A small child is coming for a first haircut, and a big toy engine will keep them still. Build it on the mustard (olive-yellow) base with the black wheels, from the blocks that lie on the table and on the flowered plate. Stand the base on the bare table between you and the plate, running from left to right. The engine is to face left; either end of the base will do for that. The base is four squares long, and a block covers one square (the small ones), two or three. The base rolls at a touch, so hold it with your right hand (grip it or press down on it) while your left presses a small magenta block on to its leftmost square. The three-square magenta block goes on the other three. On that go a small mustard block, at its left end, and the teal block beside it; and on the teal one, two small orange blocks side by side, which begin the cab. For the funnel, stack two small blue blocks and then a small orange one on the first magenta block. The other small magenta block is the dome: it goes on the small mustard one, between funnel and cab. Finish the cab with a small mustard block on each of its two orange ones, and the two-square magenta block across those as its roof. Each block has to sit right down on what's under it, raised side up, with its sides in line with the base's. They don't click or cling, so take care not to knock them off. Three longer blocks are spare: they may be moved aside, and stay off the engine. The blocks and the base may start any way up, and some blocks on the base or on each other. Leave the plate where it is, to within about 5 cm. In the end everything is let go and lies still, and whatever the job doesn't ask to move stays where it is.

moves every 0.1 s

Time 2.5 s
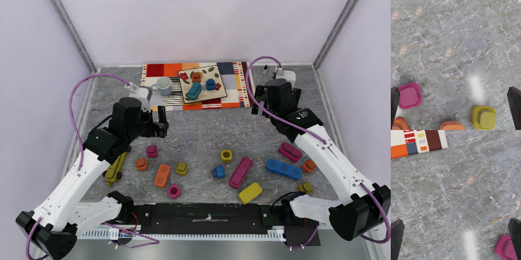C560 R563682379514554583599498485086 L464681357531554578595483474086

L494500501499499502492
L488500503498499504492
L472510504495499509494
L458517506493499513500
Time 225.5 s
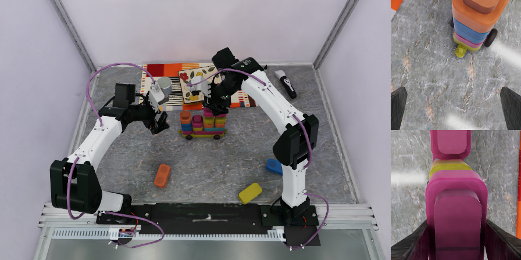C560 R511695380446584504499495600041 L465703373573555540548500412075

R499511501498499499490
R499510500498499499490
R500509500498499499490
R500510500498499499490
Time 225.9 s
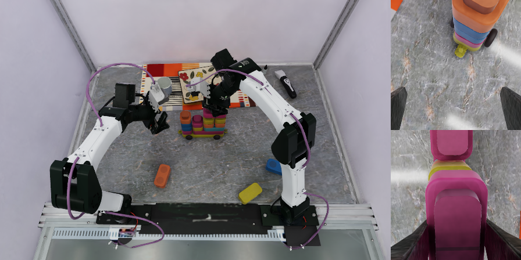C560 R511697381447585502499497600041 L465703373573555540548500412075

R500511500497499498490
R500510500497499498490
R500510499497499499490
R501507498
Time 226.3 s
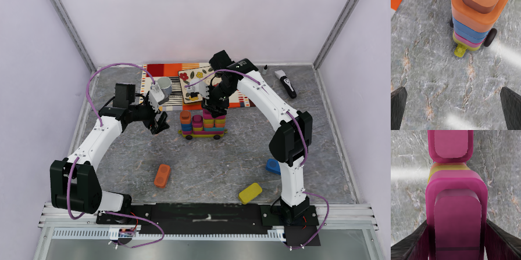C560 R511700381448586500499499600041 L465703373573556540548500412075

R501506497
R501505497
R501505497
R501505497
R501505497
R501505497
R501505497
R501505497
R501503498
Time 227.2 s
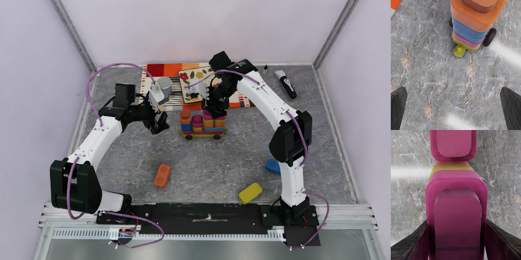C560 R511701381449586500499500600041 L465703373573556540548500412075

R501502499
R501501498
R501501497
R502501497
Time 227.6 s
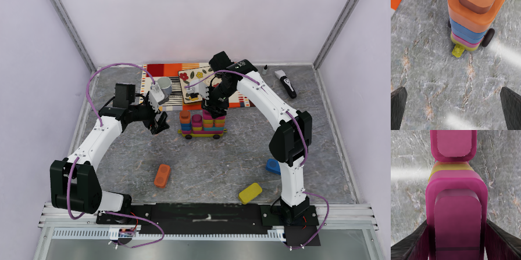C560 R511701381448586500499499600041 L465703373573556540548500412075

R502501497
R501501498
R502501498
R502501498
R502501498
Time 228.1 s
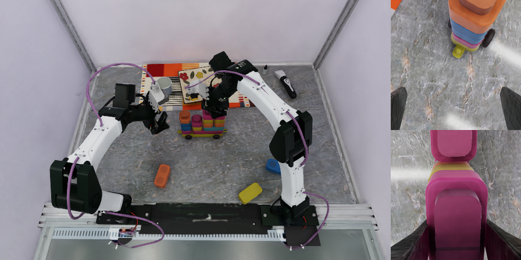C560 R510701381448585500498499600041 L465703373573556540548500412075

R501501498498500499533
R501501498498500499533
R501501499499500499529
R499499502
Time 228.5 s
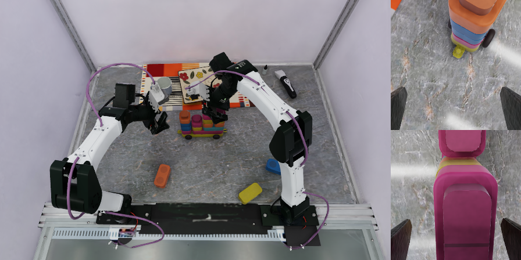C560 R511702379449586498498502600074 L465703373573556540548500412075

R498499504
R498499504
R498498504
R498497504
